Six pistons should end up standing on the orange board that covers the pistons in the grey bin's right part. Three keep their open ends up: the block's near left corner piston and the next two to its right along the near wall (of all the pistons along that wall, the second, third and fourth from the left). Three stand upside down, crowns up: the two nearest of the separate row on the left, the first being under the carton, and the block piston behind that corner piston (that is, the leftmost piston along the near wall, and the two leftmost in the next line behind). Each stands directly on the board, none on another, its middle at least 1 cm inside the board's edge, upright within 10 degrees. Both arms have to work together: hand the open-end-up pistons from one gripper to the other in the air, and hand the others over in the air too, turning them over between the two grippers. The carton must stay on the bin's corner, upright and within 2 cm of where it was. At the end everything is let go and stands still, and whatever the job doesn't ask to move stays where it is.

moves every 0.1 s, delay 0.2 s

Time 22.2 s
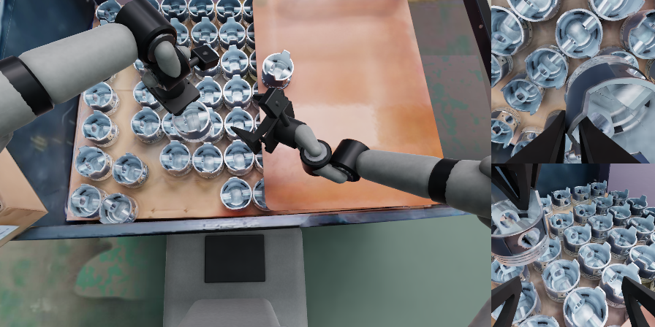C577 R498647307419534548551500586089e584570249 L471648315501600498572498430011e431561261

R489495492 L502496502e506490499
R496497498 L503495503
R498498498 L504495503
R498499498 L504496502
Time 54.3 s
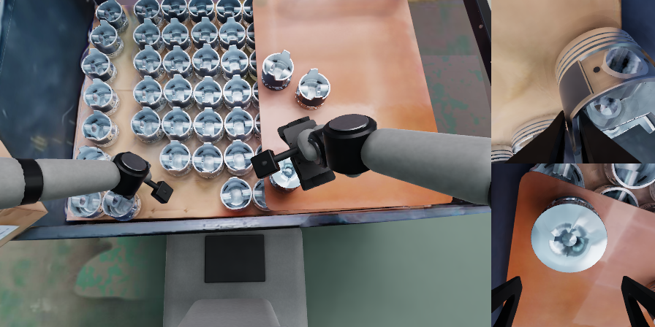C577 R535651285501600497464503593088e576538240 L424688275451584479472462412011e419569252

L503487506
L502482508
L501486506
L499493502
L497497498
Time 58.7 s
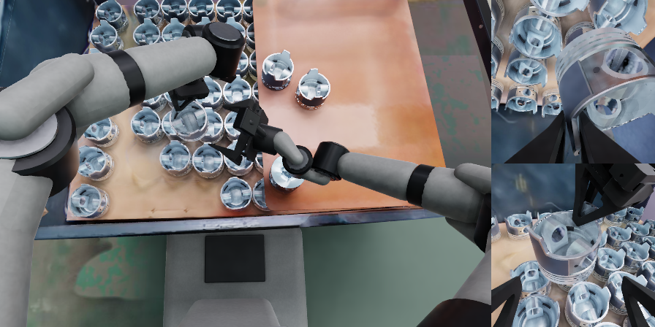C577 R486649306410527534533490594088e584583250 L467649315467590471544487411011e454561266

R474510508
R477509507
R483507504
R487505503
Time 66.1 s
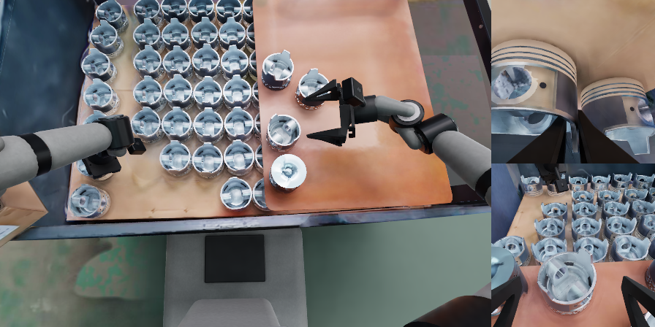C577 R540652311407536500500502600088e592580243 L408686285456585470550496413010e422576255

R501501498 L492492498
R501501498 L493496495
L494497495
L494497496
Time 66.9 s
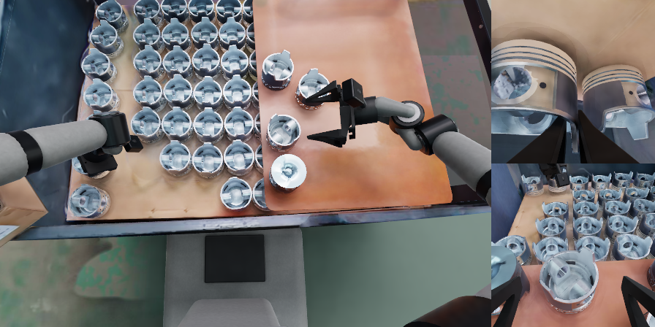C577 R540652311407536499500503600088e592580243 L406683285455584470551497414010e421573254

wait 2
R498499500 L500492500
R497498499500500501500 L500483500
R494495498500500503500 L500462503
R493492498501500505500 L499446506
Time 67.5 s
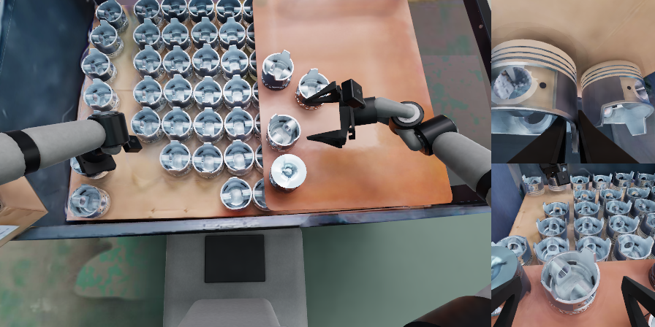C577 R540652310407536499500504600088e592580243 L407680284456584469551495414010e421569253

R491492496501499505500 L511445509502499494491
R490492495501500505500 L524451509503500488491
R490491495501500506500 L541465507503501480491
R491492496501500506500 L554475506502501474491
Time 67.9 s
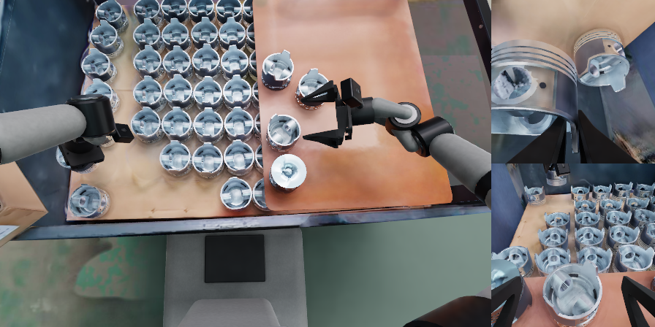C577 R535648308404528499500503600088e593580242 L413659285466589469551490415010e419554247

R491492496501500505500 L559478507503501472491
R490491496502500505500 L559477507503501472491
R490491496502500506500 L558476507503501472491
R491492497501500506500 L558477506503501472491
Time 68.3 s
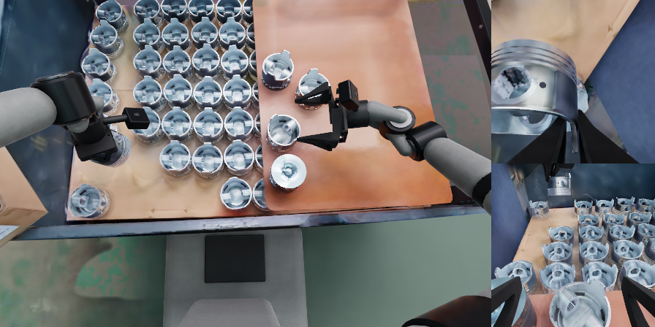C577 R532645307403522498499503600088e593580241 L434651287497596472545476414010e415548241

R490493496501500505500 L560477506503501471491
R490492496502500505500 L560478504502501471491
R490491496502500506500 L559478503502501472491
R491491496501500506500 L561477504502501471491
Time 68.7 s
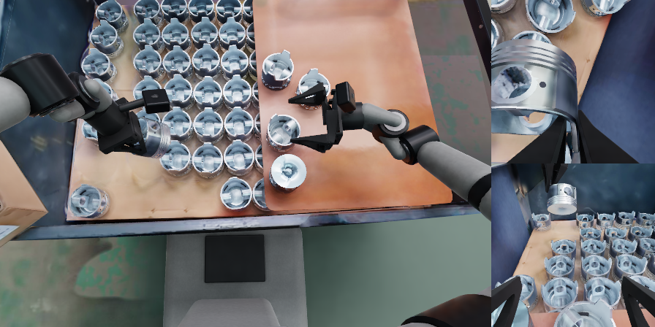C577 R527641305401514498498501600088e594580241 L461641289539589475531462413010e411548237

R491492496501500506500 L561476505503501471491
R491492496501500505500 L561476505503501471491e499511507
R491492496501500505500 L558477505503501472491e500514510
R491492496501500505500 L557477505503501474491
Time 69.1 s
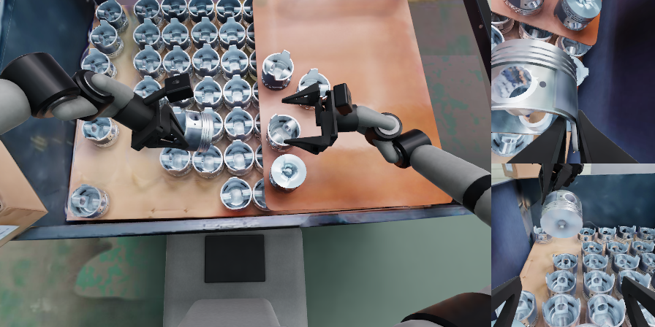C577 R523638303400506498498501600088e594581240 L485632290571567477514455412010e409552238

R494494498501501504500 L543483505502500480491
R496496499501501503500 L532487502502501486491
R499498500 L517491504502500493491
L510492504503500496491
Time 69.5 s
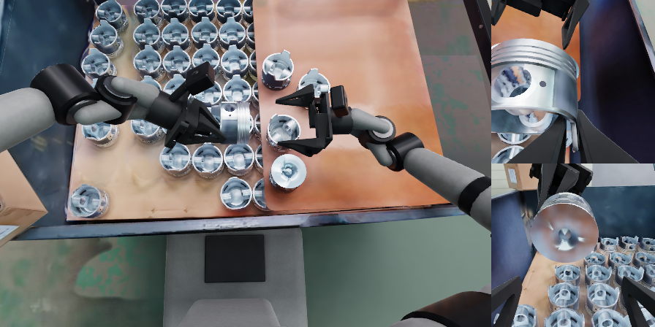C577 R521636302400502498498500600088e594582240 L497628291583551478504454411010e409556240

L507493504503500497491
L507493504502501497491
L506493504502500497491
L506493504502500498491
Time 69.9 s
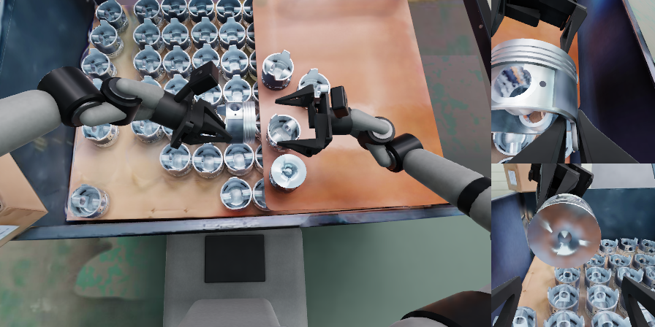C577 R521636302400501498498500600088e594582240 L499628291584550478504455411010e409557241

L504495503
L503497501
L502498501
L501498501
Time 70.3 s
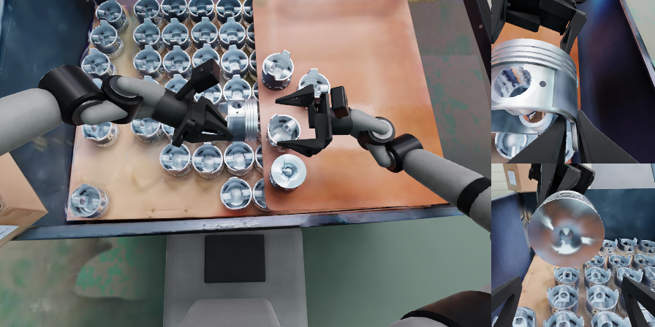C577 R521636302400501498498500600088e594582240 L500627292585549478503456410010e409558241

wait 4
R486502497500499499500
R472504495500497499500
R465498494500496499500
R465489499
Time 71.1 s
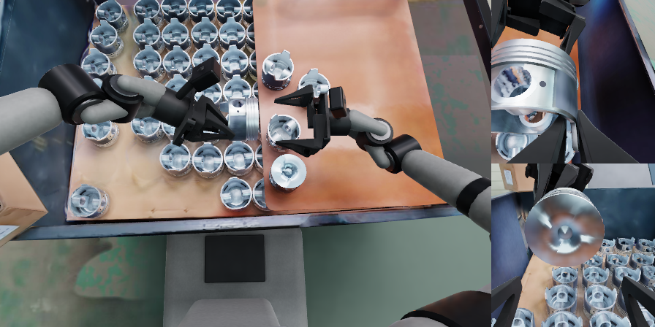C577 R517638301400502499499500600088e593582241 L500626292585548479503456410010e409557241

R473484500
R479484499
R486487499
R491490499
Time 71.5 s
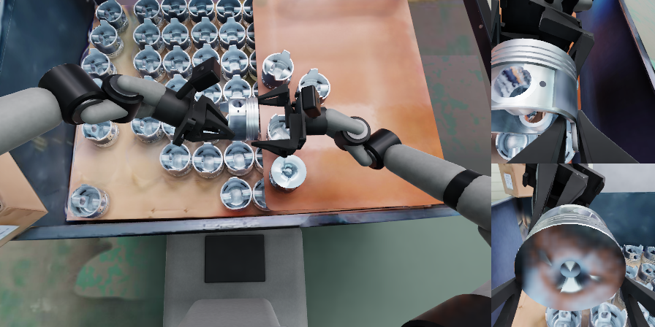C577 R506632301400501498498500600088e592581243 L500626292585548479503456410010e409557241

R496497499500499499479
R498501499499499499479
R499502499499500499486
R499502499500500499486
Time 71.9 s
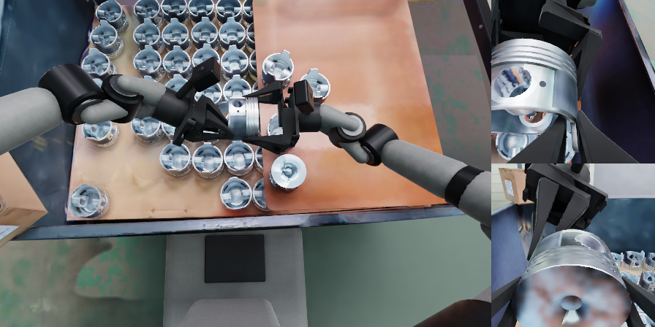C577 R504629301400501497497499600083e592579243 L500626292585548479503456410010e409557241

R499502499500499499486
R499502499
R500502499
hold
R500502499
R500502499
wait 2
L500500500500500499515
L500500500500500499515
L500500500501500500512
R499498499
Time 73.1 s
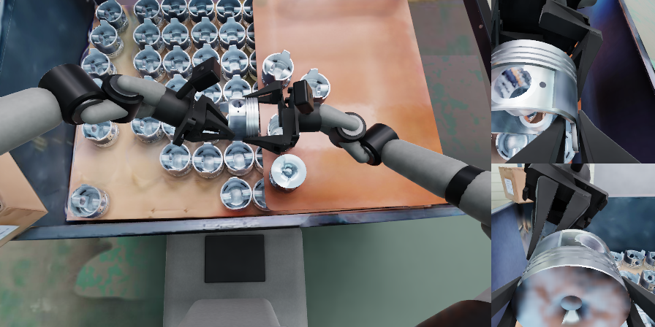C577 R504630301400502497497500600083e592579243 L500626292585548479502456410021e409557241

R499498500
R499498500
R499498500
R499498500 L494501500500500502500
L488501500500500503500
L474502500499500507500
L461506498498500511500
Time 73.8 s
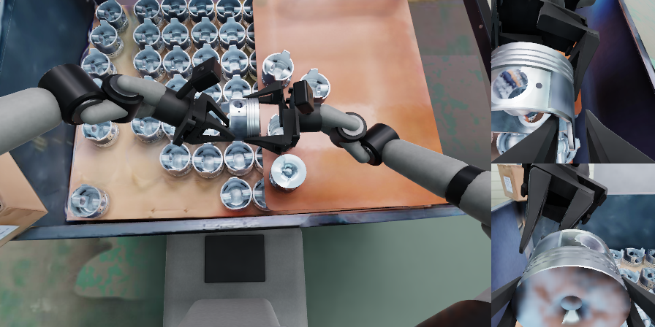C577 R504630300400502497497500600083e592579243 L498625292584550479503458409022e409555239

R506501503501500497490 L453516495496498517500
R512503505502499493490 L451525491494497521500
R527509510503498483490 L454531488492496524540
R540514514505497476490 L456534486491496525540
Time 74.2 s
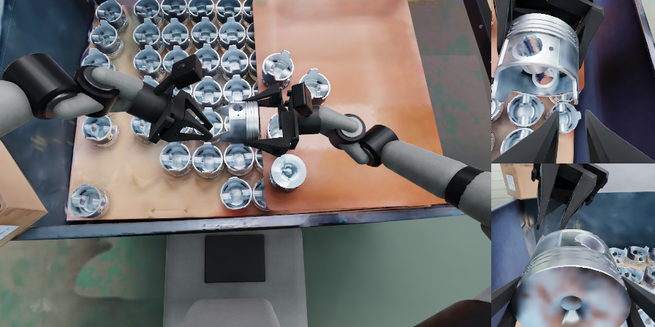C577 R505632299401509493493500600083e592576243 L483629290571566478513456411030e409551236

R549515518507497473490 L457536485491496526540
R548515517506497472490 L458537485491496527533
R547515516506496472490 L459536486491496527521
R548515516506496472490 L458536486491496527508
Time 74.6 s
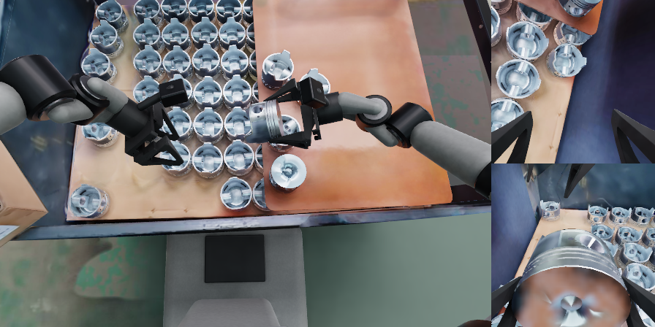C577 R523641304412546488485497599083e592568242 L467641285546584472534454418085e411549238

R548515518506497472490 L458536484491496527500
R546514517506496472490 L458535484491496527500
R544513516506495473490 L459535484491497527500
R545513517507495473490 L458536482491497527500
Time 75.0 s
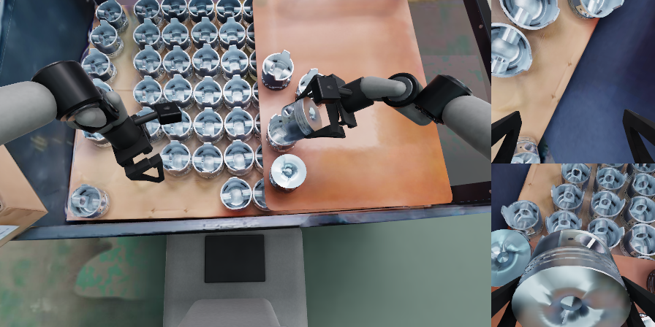C577 R540648309435575487477497597083e590562243 L454652281520592465552460424089e416551243

R547513517507496472490 L457534481491497527500
R546513517506496472490 L455532482490496527500
R543512519507496473490 L448527486490496526500
R542513519507496474490 L442522488490497526500e525523519
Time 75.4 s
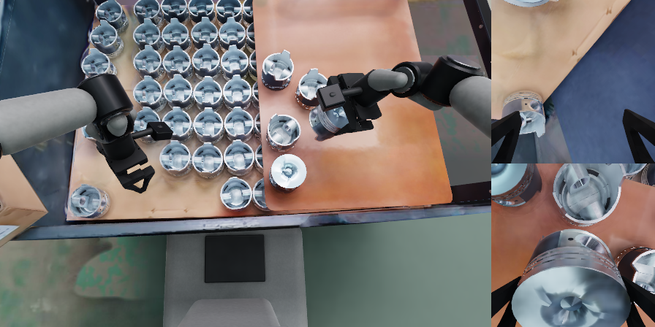C577 R559656313471595489468501595083e586558245 L437664276489588455568473431089e422559252

R531517514505497482490 L439517491491496526500e527523518
R522520511504498488490 L444514495491497525500
R512519506503500494490 L461516495493498518500
R506518503 L474520492495498512500
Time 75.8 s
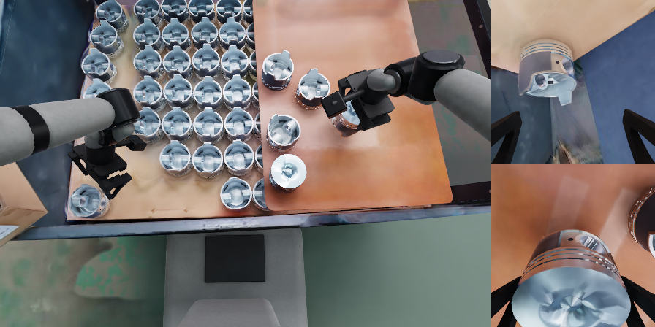C577 R572664318499600495462504593083e583560249 L412673274460573444577493436089e431570259

R505511502 L487516492496499506500
R505504504 L492511492497499504500
R505498506 L496505495498499503500
R505498506 L495501497
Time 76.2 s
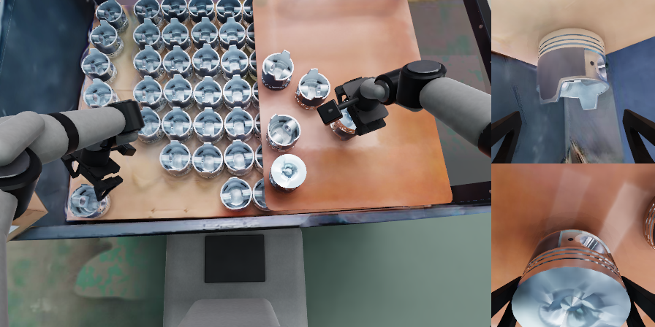C577 R572669317500600494462505593083e582562251 L408678273457568441578496438089e435577262

R505498505 L496499497
R505498505 L496499495
R506498505 L495499495
R504498504 L495499496
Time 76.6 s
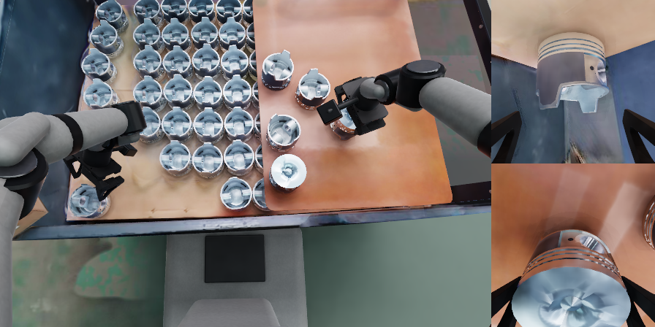C577 R572669318500600495463505593083e582562251 L408679273456568441578496438089e435578262

R502498503 L495499496
R501499501 L497499497
hold
hold
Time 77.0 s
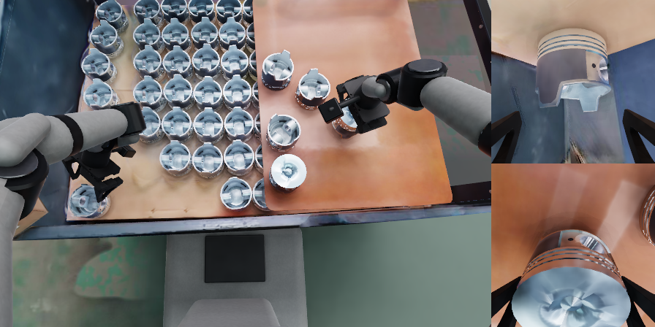C577 R573668319501600496463504593083e582562251 L407678272456567440578497438089e435578262

hold
R500499500500500500514 L498506497
R500499500500500500508 L497512494
R500499500500500500507 L499521495
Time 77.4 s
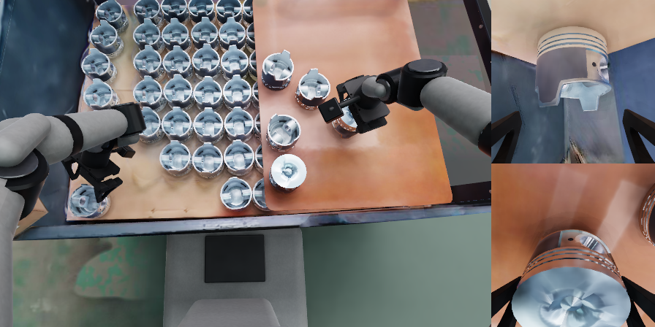C577 R573668319501600496463504593085e582562251 L407679271455566440579497438089e436581262

L502527499
R501498499 L496523495
R502494500 L494517488
R505483502 L489508486
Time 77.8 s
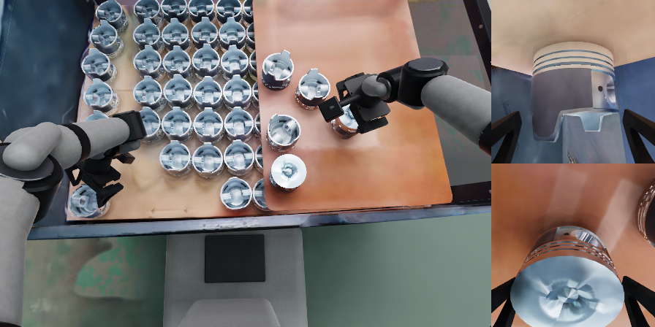C577 R573668319501600497463503593089e582561250 L405687269455565439579497438089e435585261

R509474503 L486504486e490497496
R509469504 L493503493501500499479e497497499
R508470502 L497501501501501500479
R505479500 L501500504501500499487
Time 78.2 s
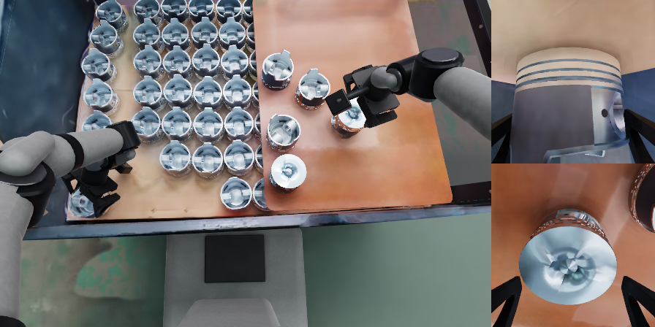C577 R577657322502600497464503593089e582557249 L401689263454565439578497438082e433586260

R503488499 L501500504501501499487
R500496498 L501496505501501499487
R499500497 L501492505
R499501497 L500485503
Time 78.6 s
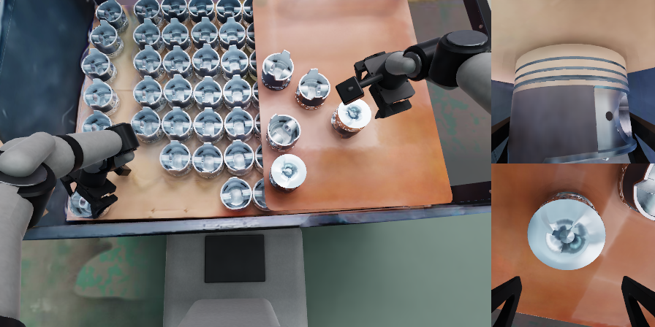C577 R578653322502600498464503593089e583555247 L401689263454565440578496437082e433585260

R499501497 L498482502
R499501497 L494486501
R499501497 L494492501
R500501497 L496496499
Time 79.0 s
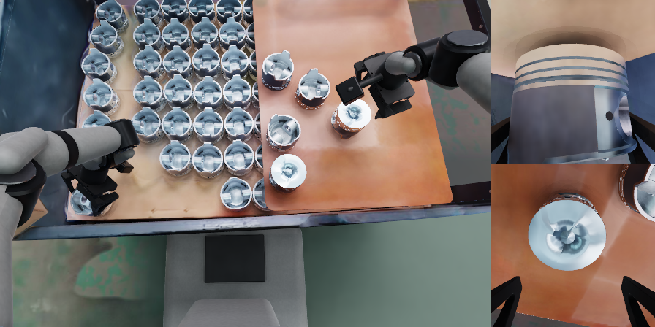C577 R578653322501600497464503593089e583555247 L402685265455567441577496436082e432582260

R500501498 L496496498
L496497498
L496496499
L497497500
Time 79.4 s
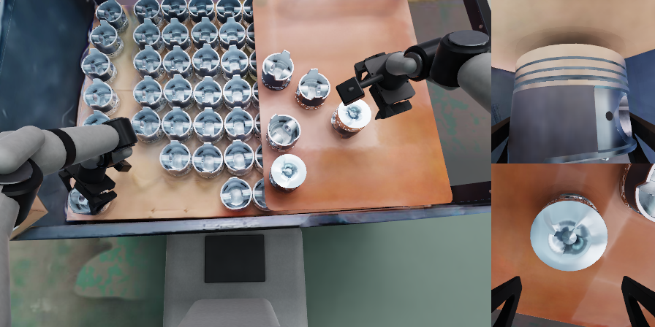C577 R578653322501600497464503593089e583555247 L402685264455566440577496437082e432581260

L498498501
hold
hold
hold
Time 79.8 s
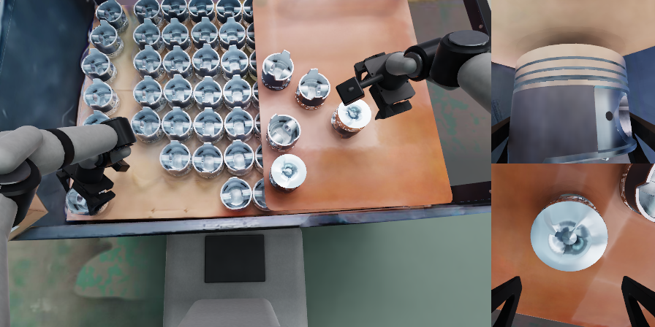C577 R578653322501600497464503593089e583555247 L401684265455566440578496437082e431580259

R496498499499500502500 L507497502501500497490
R492497497499501505500 L514493504502501493490
R485494495499503510500 L531486511504502484490
R479492493498504514500 L543481519507503477490
R476490492498504516500 L552475523508503473490
R475492490497505517500 L554473523508503472490
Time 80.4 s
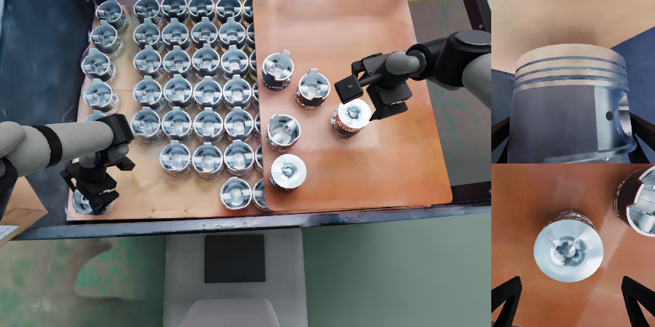C577 R571650320487599495466501594089e585554245 L412679266466576444574484435082e428571257

R475492489497505517500 L555472521507503471490
R476492489497505517500 L555472521508503471490
R475491490497505517500 L555472521508503471490
R475492490497505517500 L556472521507503471490
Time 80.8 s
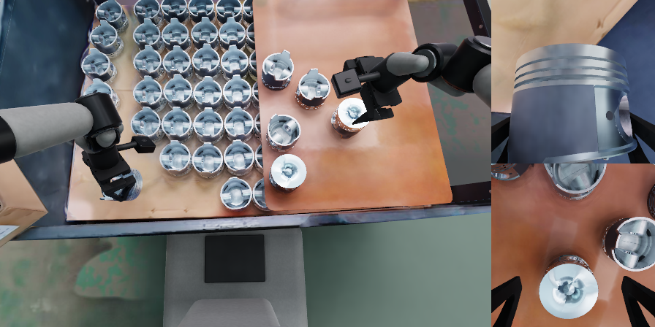C577 R558645315460591492474497597089e588555242 L435668276501589455559463428082e423556251

R475492490497505517500 L557472520507504471490
R475492490497505517500 L558472520507504471490
R475491490498505517500 L558471519507504471490
R475491490498505517500 L558471519507504471490
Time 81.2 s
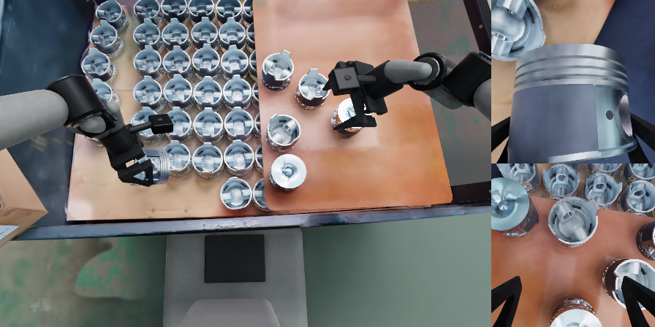C577 R548642311440580491481496598089e590556240 L454659283530588462541453422082e419551246

R475491491498506517500 L558471516506504470490
R475491492497506517500 L558471516506504470490
R475491491497505517500 L557471516506505470490
R475492491497505517500 L558470516506505470490
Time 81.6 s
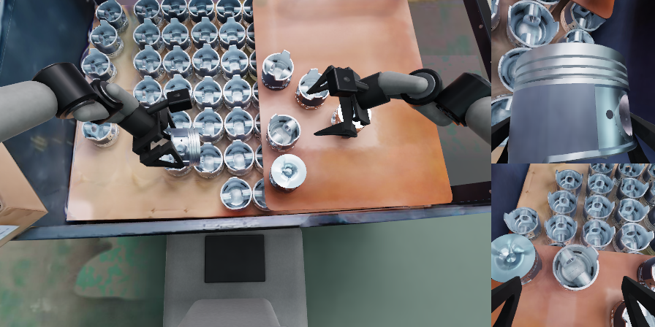C577 R537637307421561493488496599089e592559238 L476648291561573469518450415082e416553245

R476492491497505516500 L556470516506504472490
R477493491497505515500 L554471516506504473490
R484495494498504511500 L542477510505504479490
R491499495499503507500 L530484506503503485490
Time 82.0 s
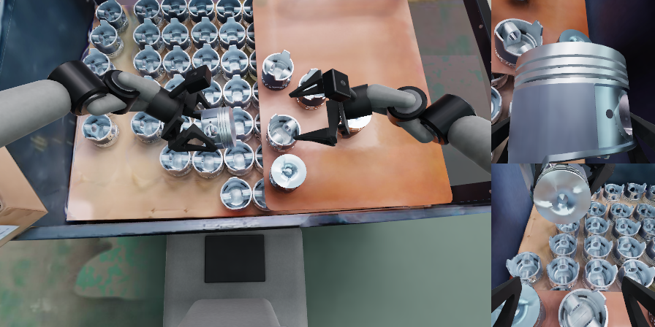C577 R526632303409541496495498600089e594562237 L496637298582549472496456410082e416560248

R497501499500502503500 L516490503502502492490
L510491503502502495490
L508491503502501496490
L508491502502501496490
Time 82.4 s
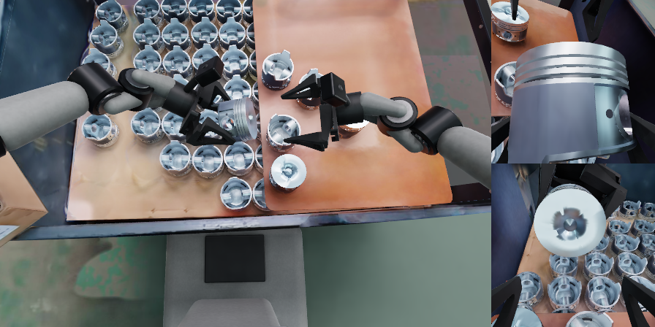C577 R524632302406535498497499600089e594563236 L501636299586542471490458410082e417564251

L508491503502501497490
L507492503502501497490
L506494502
L503496500
